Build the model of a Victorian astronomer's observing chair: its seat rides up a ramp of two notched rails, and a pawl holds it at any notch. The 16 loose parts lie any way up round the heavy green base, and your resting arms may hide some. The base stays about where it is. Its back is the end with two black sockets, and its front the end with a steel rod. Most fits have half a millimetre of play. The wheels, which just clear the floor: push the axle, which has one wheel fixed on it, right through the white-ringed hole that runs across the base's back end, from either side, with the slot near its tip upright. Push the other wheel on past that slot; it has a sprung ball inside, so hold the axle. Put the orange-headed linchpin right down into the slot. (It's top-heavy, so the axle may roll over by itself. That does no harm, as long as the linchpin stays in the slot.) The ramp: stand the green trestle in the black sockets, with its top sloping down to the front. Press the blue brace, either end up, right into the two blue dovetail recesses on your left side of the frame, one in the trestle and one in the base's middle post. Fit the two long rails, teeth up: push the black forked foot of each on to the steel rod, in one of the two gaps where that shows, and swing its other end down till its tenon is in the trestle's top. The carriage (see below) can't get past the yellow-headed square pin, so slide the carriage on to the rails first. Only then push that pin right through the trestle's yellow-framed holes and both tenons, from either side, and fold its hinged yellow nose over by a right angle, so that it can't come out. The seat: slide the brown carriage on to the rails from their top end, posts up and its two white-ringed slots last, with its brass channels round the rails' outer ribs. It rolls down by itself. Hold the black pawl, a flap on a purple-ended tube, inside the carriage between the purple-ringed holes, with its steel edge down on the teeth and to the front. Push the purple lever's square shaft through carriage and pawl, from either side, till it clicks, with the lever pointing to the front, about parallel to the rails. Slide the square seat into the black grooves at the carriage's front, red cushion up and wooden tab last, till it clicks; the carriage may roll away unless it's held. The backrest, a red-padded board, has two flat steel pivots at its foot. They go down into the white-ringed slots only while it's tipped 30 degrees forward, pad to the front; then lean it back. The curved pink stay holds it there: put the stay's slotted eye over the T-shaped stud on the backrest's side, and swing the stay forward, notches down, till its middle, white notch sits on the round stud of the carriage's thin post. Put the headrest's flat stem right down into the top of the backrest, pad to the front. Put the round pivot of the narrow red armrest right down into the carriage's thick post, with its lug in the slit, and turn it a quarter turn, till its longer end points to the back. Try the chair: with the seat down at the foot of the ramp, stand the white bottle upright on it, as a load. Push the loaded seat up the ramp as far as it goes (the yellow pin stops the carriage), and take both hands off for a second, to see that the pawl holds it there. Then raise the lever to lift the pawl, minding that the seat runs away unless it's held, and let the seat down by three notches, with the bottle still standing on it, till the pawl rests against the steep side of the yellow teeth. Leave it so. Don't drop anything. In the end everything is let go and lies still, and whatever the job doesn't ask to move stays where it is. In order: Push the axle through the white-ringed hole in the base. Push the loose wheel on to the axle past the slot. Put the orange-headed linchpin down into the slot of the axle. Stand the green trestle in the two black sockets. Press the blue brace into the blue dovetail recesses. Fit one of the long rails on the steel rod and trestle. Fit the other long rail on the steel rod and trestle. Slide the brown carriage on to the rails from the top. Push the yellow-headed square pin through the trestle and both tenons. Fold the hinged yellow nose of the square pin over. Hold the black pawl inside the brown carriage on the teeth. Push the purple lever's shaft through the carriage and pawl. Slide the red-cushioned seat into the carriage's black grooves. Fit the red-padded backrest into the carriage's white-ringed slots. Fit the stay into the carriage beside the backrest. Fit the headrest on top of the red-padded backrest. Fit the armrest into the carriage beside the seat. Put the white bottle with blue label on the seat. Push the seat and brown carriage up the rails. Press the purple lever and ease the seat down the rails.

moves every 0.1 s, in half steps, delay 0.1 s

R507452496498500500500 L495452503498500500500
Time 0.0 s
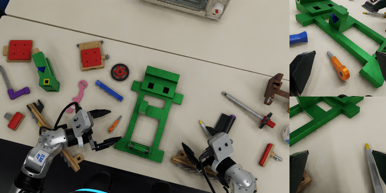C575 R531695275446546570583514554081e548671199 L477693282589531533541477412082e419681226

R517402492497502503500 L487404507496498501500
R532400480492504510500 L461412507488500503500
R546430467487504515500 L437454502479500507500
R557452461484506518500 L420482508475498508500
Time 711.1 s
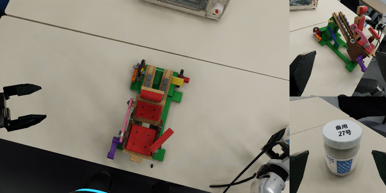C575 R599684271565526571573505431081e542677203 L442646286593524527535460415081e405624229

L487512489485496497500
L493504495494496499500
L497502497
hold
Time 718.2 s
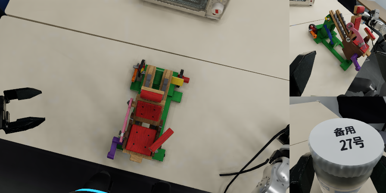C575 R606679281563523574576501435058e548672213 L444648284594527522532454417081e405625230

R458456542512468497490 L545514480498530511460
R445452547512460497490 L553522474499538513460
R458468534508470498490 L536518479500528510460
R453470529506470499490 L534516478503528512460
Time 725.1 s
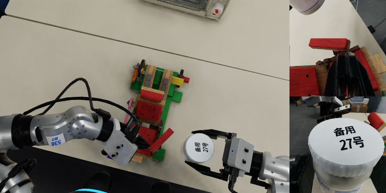C575 R520646262407527526527499596058e560648207 L501664264578559479449540424000e420639264

L505502497
L505502493
L503502493
L504502491
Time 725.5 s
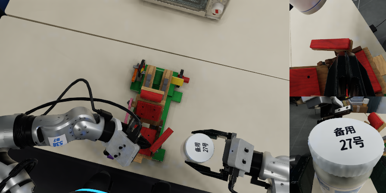C575 R520646262407527526527499596058e560648207 L502664264578559480450541424000e421639265

L504502491
L504502491
L503500493
L503500493
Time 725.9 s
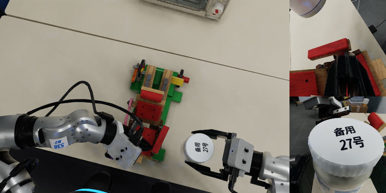C575 R520646262407527526527499596058e560648207 L503664263578559480450541424000e422639265

L503500495
L503502493
L501502496
hold
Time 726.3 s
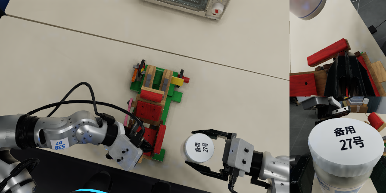C575 R520646262407527526527499596058e560648207 L503664262578559480450541424000e422639265

hold
hold
R485498505500500502490 L478486511498496500500
R472496512499502506490 L456470524496492499500
R463498517498502509490 L442456532495490497500
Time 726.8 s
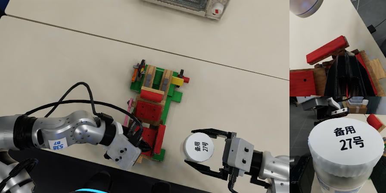C575 R518644263407525527528498596058e560649208 L499662264578560482451540422000e420638264

R473504508497500505490 L464468521495496497500
R468508511495500505490 L470476531487486497500
R456510516493502506490 L467480546478474495500
R443510519495500505490 L454482560472464494540
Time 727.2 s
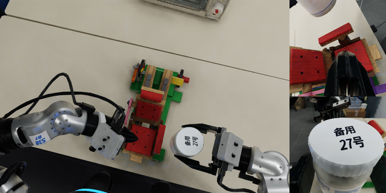C575 R512644266406521528529500596058e560650212 L492657270580558486460535416000e414635258

R440512516492500502490 L453484556472466492540
R439514512494500499490 L452486550469466491540
R438516508495498497490 L449486544469466491540
R438516506496496493490 L443486539469468489537
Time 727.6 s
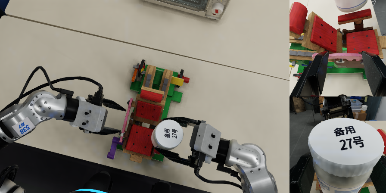C575 R501645269406520528529501596058e559652218 L483656279584553494481520404060e410634252

R437516504498496490490 L440488534469468489521
R449532501498498490490 L439490528468470487506
R461548501498500492490 L438492524468470485500
R478556501501500494490 L435492521467470483500
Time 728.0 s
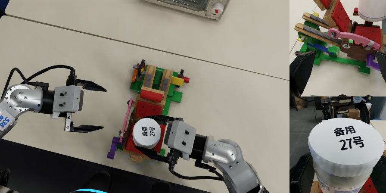C575 R492649269406524526526501596058e557653222 L472654285588548502500503400081e407631245

R490558500 L432490517467470483500
R496538499 L431488511469470482500
R498516498 L430488508469470480500
R495504497 L429486502470470478500
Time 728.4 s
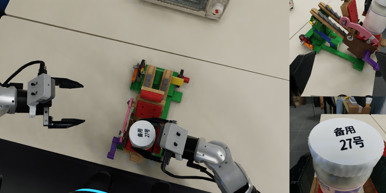C575 R491656270407526527528500596058e556657222 L460653287591540510518483403081e405628239

R497504497 L430486499470470478500
R497502497 L451490501480480484500
R498502498 L459490499485482487500
R498502498 L460492495485484487500
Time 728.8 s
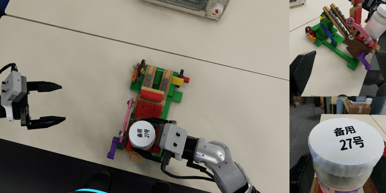C575 R491656269407526527528500596058e556657221 L451651287593533517528469409081e405626233

R498502498 L457492493485482487500
R498502498 L464492496487486489500
R498502498 L473494498490490494500
R498502498 L477496499492490494500
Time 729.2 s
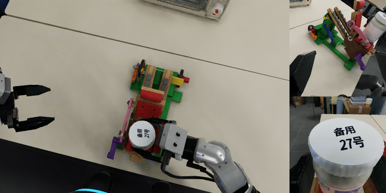C575 R491656269407526527528500596058e556657221 L446649286593529522532461414081e405624231

L477496499492490494500
L477496497492490494500
L477496497493490495500
L477496497493490495500e497508486
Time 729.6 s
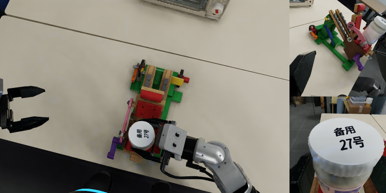C575 R491656269407526526527499596058e556657222 L443649285593526525534457416081e405624229

L479496499495490495500e495512487
L483506498493494497500
L487516497490494502500
L490508500494496501500
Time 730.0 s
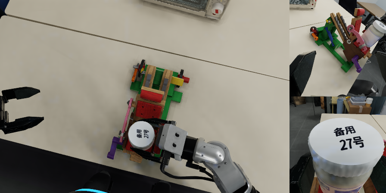C575 R491656269407526526527499596058e556657222 L441648285593524527535455418081e405625228

L492504500
L494504499
L494504499
L494504501
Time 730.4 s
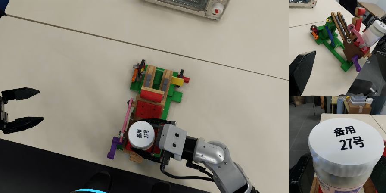C575 R491656269407526526527499596058e556657222 L441648285593525527536454419081e405625228

L494502501
L494504501
L494504499
L494502501
L494502501
L494502501
L494502501
L494502501
L494502501
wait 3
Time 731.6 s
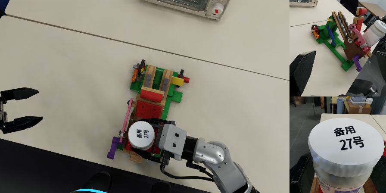C575 R491656269407526526527499596058e556657222 L440648285593525528537454419081e405625228

hold
R498506500
R498512500500500498490
R498518500497502497490
R498516498
R498516498
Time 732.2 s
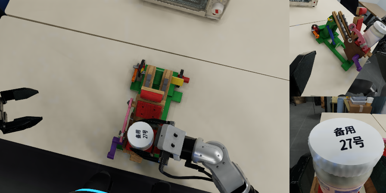C575 R490658269407527526527499596058e556658221 L440648285593525528537454419081e405625228

R500518500
R502516502
R502510502
R502510500
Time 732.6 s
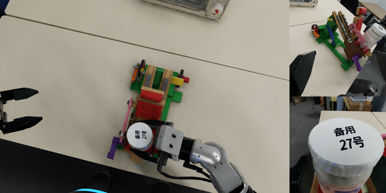C575 R490660269408528527527499596058e556659221 L440648285593525528537454419081e405625228

R502510500
R502508500
R500504500
R500504502
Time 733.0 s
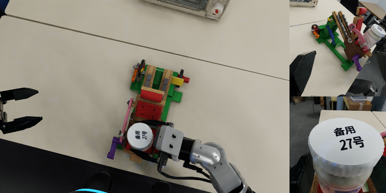C575 R490660269408528527528499596058e555659221 L440648285593525528537454419081e405625228

R502504502
R502504502
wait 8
R500502500
R500502500500500500516
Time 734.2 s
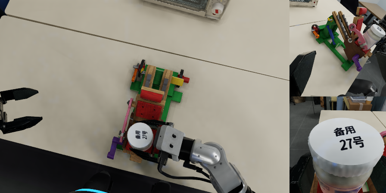C575 R490661269408527527528499596058e555659221 L440648285593525528537454419081e405625228

R500502500500500500516
R500500500500500500513
R498500498
hold
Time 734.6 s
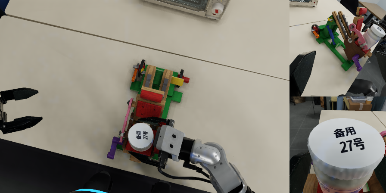C575 R490661269408527527528500596072e555659220 L440648285593525528537454419081e405625228

hold
hold
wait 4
R527486494
R552472486
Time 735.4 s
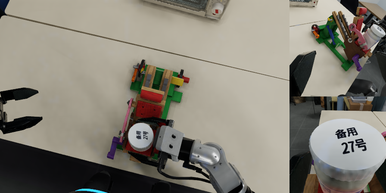C575 R491661269408528526527500596072e556658219 L440648285593525528537454419081e405625228

R570458482
R545462490
R551466497512508499460
R564470502520512496460
